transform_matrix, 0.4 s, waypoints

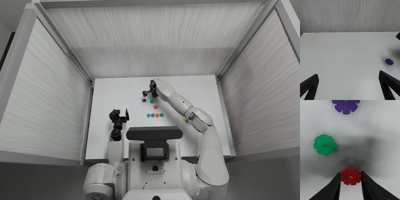R 630 -20 30, 0 1 -100, 96 28 1, 30. L 452 242 163, 94 -1 -35, 0 -100 2, 89. Camera 39 8 1313, 39 1 -92, -1 -100 -2
right matrix: -0.279 0.960 0.004 0.630 0.960 0.279 0.014 -0.020 0.013 0.008 -1.000 0.030; gripper: 0.030
left matrix: 0.348 0.000 0.937 0.452 0.016 -1.000 -0.005 0.242 0.937 0.017 -0.348 0.163; gripper: 0.089

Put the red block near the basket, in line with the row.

right matrix: -0.268 0.963 0.001 0.531 0.963 0.268 0.008 -0.112 0.007 0.003 -1.000 0.049; gripper: 0.022
